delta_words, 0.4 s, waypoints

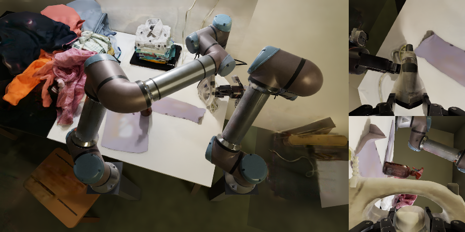R 196 945 657, -100 -9 -1, 9 -98 -20, 46. L 179 826 688, 0 100 0, -98 0 -18, 44. Camera 1053, -2 88 47, 100 2 0

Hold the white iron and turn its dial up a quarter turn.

R left 1 up 4 near 1 tipaway 3 cw 3 tipright 14 close 3 L right 0 close 39
